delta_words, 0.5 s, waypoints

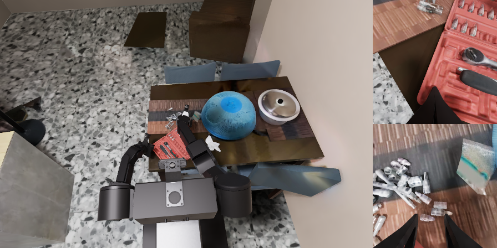R -36 1186 784, 2 86 51, 98 8 -16, 34. L -237 1195 608, 46 68 57, 84 -13 -53, 0. Camera 1226, -2 84 54, 100 2 0

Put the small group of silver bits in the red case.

R right 14 down 14 away 12 ccw 3 tipright 1 open 1 L down 2 near 1 tipnear 1
